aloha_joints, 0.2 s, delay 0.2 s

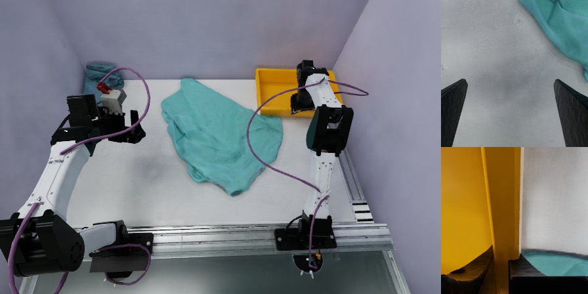R joints -6 141 128 -67 14 88, 517 -360 45, 14 -26 -95, -98 6 -16, 5. L joints 4 70 58 -31 22 8, 333 271 190, 69 -33 -64, -29 -94 16, 83. Camera -121 -5 853, 50 -3 -86, -3 -100 1
[0.069, 1.230, 1.015, -0.545, 0.383, 0.135, 1.00, -0.099, 2.463, 2.231, -1.164, 0.248, 1.542, 0.06]

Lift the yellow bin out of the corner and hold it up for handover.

[0.069, 1.230, 1.015, -0.545, 0.383, 0.135, 1.00, -0.101, 2.475, 2.248, -1.165, 0.246, 1.531, 0.00]
